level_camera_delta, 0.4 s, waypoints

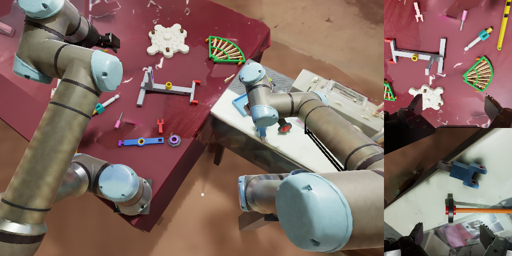R 340 833 495, 52 85 1, -29 16 95, 81. L -300 553 587, 1 88 48, -100 1 0, 87. Camera 975, -1 88 47, 100 1 0

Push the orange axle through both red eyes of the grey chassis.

R517527501500501501482
